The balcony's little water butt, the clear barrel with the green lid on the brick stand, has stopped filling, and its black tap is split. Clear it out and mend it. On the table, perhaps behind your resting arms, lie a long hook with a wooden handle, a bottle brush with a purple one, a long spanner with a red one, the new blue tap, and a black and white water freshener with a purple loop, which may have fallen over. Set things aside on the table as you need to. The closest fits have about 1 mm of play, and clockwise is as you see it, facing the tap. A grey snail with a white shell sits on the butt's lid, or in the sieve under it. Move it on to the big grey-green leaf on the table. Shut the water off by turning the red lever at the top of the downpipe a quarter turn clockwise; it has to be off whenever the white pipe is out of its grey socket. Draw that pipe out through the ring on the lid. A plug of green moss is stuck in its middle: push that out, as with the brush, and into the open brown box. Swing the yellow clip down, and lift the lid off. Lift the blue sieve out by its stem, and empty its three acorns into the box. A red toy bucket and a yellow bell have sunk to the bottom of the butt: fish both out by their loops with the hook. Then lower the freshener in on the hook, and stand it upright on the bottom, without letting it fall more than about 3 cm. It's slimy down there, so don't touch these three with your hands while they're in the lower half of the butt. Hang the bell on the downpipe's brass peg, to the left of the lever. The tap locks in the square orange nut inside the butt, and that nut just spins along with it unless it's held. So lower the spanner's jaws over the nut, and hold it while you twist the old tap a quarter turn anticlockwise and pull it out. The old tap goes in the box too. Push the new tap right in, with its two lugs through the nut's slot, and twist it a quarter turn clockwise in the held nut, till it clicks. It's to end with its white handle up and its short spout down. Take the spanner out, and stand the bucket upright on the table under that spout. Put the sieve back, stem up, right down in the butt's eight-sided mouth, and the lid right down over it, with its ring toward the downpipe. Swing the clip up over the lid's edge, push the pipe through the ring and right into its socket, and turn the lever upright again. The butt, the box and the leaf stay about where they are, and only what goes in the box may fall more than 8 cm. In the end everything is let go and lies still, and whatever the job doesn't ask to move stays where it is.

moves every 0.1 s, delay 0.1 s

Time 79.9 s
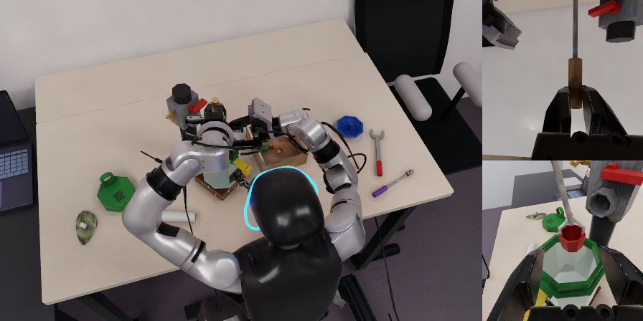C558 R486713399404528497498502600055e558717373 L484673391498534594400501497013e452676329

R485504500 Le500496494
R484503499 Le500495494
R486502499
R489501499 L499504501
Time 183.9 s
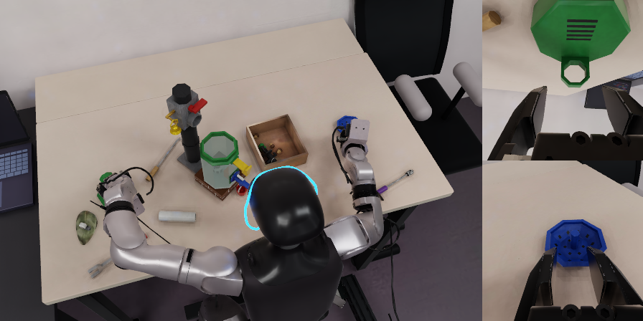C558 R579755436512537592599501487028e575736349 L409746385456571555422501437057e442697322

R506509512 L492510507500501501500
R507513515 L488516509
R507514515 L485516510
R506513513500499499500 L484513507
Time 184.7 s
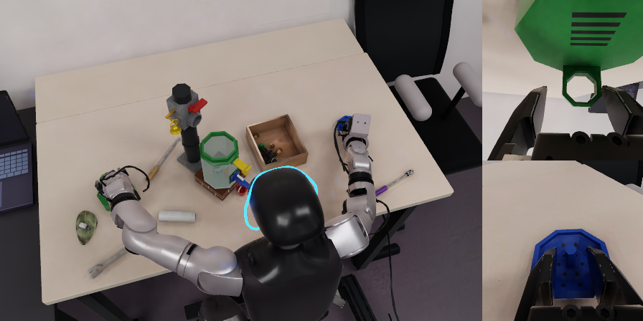C558 R583759445511536593599502487028e571732358 L404754392457571557421502438057e445703332

R499504502 L495503497
R498502501 L497502497
R497502500499499499471 L497502497499500501460
R497501500499499499471 L497502497499500501460
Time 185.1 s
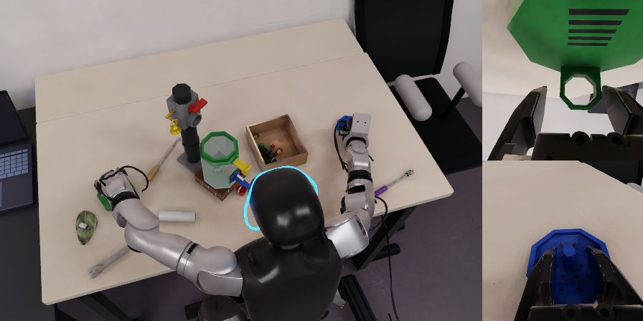C558 R583760445511536592599502487021e570731360 L403754392457570557421502438050e446704333

R497501500499499499486 L498502497499500500460
R497501500499499500490 L498502497499499500463
R497501500499499500490 L498502497499499500463
R497501500499499500490 L498502497499499501463
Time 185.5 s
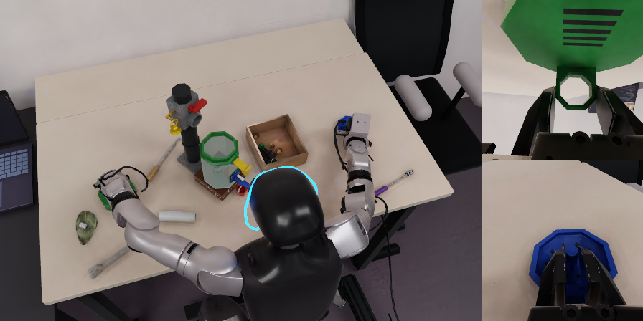C558 R583760445511537592599502487011e570731360 L403754392457570557421502438038e446704333

R497495500 L499497497
R497490500 L499492498
R494480500500497500490 L499485498
R492474500500496501490 L499480500
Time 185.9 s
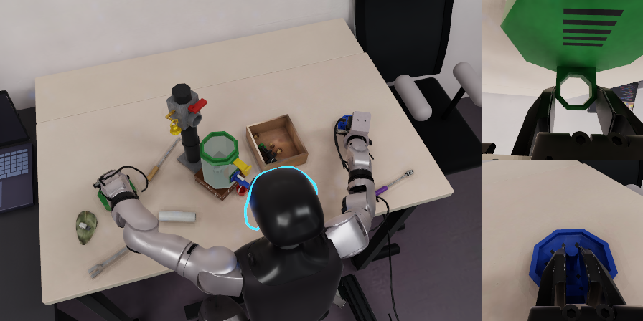C558 R583758445511537592599501488011e571730359 L403753391457571556421501438038e445703332

R475475500498486503490 L499484498
R460479499496477505490 L500490498
R446480494495469506490 L499495498
R437478491495466507490 L498497499
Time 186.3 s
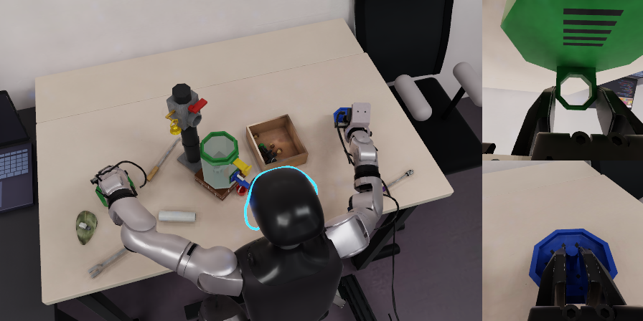C558 R575749445494539592600504505011e575727359 L403748391457571556421501438038e445700331

R433473487496466507490 L498498499
R434473484496467507490 L498498499
R435473479497467506490 L499498500
R437472477498468505490 L499498500
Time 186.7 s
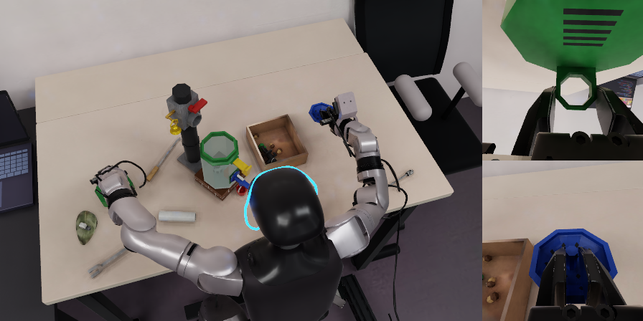C558 R554739442456540580590512543011e577722361 L403748391457571556421501438038e445700331

R438472474499469505490 L498498500
R440471472499470505490 L498498500
R441472469500471505490 L498498499
R443471468501472504490 L499498499
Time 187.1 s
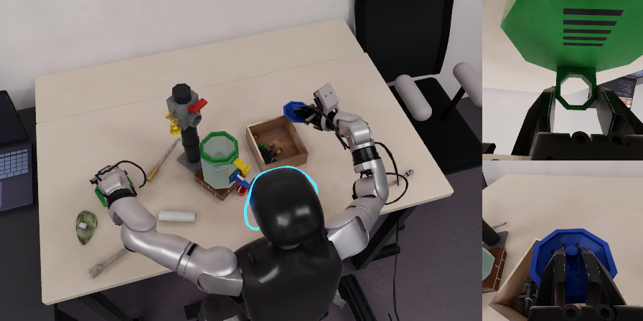C558 R533728433428537559567516573011e575717365 L403748391457571556422501438038e445700331

R443471467502472504490
R443472465502472503490 L498498500
R444474463503473503490 L498498500
R445476461504473502490 L498497500
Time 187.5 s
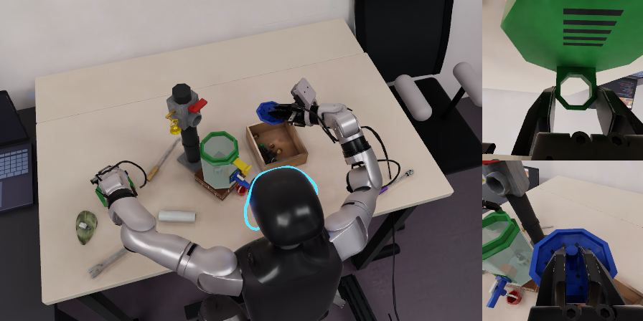C558 R513716422411532533539514591011e570713370 L403748391457571556421501438038e445700331

R446479460505474500490 L498498500
R447483460506475499490 L499498500
R452491464506479497490 L498498500
R458497468506482496490 L499498500
